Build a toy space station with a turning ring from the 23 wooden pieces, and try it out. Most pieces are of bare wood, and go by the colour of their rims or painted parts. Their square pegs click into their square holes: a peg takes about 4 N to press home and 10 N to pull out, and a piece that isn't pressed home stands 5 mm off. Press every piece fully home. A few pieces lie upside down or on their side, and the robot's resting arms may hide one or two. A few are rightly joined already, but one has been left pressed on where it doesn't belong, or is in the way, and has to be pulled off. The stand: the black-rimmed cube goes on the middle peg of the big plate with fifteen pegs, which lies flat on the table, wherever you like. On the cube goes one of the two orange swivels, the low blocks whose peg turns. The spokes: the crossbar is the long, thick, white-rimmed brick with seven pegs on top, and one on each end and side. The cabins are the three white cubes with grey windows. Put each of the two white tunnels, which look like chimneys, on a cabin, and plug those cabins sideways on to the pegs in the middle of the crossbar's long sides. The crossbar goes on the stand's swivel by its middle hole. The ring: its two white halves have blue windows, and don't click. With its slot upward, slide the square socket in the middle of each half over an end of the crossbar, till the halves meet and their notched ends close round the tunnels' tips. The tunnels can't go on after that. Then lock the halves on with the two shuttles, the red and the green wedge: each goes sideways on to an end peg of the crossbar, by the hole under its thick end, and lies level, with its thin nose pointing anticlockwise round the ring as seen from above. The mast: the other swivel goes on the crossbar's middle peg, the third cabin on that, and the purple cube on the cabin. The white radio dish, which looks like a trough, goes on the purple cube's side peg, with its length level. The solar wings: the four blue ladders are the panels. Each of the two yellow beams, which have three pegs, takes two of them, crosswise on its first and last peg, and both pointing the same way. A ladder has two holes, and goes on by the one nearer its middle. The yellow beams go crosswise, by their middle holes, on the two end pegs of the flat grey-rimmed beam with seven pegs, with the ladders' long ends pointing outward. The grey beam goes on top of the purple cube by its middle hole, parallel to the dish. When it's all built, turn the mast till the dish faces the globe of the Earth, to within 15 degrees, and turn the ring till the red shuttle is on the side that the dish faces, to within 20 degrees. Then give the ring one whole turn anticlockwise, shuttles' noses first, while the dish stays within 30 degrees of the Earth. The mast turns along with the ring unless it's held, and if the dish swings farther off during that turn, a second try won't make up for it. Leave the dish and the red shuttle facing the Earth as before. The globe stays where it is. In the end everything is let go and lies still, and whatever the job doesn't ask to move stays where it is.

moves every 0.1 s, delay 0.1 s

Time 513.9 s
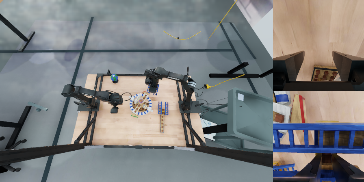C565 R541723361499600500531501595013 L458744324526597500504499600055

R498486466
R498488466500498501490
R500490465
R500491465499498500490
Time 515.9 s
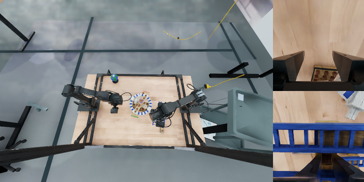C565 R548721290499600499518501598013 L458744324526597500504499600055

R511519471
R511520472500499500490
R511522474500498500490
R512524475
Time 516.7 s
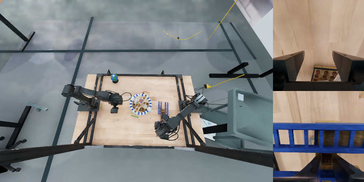C565 R556737271498600499515501599013 L457744324526597500504499600055

R505515492
R504512493
R503509495
R502507496
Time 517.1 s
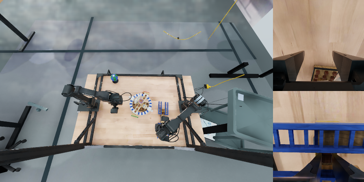C565 R558742268499600499514501599013 L457744324526597500504499600055

R501506497
R502505497
R501504497
R501504498
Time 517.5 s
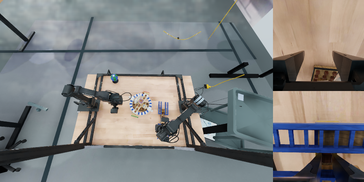C565 R559744267499600499514501599013 L457744324526597500504499600055

R502505498
R502504498
R500502499
hold
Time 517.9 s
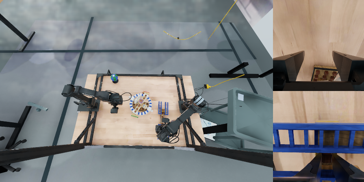C565 R559746266499600499514501599013 L457744324526597500504499600055

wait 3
R501502500500499499490
R502503500
R502504500500499498490
R501505500
R501505500
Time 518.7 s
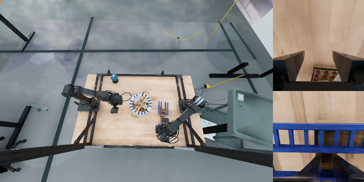C565 R560747266501600499513501599013 L457744324526597500504499600055

R500504500
R500504500
R500505500
R500504500
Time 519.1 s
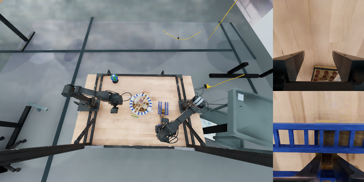C565 R560749266501600499513501599013 L457744324526597500504499600055

R501504500
R500505500
R500505500
R500504501
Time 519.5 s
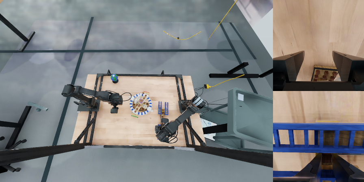C565 R560750266501600499513501599013 L457744324526597500504499600055

R501504501
R501504501
R501504501
R501506501
